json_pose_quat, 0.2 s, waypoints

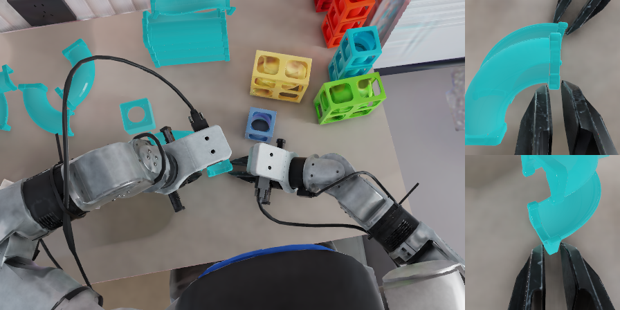R 211 -4 12, 31 83 -47, 94 -35 -1, 11. L 213 61 66, 7 -34 -94, -98 -22 1, 8. Camera 99 22 709, 19 -4 -98, -20 -98 0
{"right": {"position": [0.211, -0.004, 0.012], "rotation": [0.294, -0.707, -0.486, -0.422], "gripper": 0.011}, "left": {"position": [0.213, 0.061, 0.066], "rotation": [0.112, 0.769, -0.614, 0.135], "gripper": 0.008}}

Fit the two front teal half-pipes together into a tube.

{"right": {"position": [0.211, -0.004, 0.011], "rotation": [0.293, -0.707, -0.486, -0.422], "gripper": 0.000}, "left": {"position": [0.212, 0.051, 0.064], "rotation": [0.111, 0.749, -0.639, 0.137], "gripper": 0.000}}
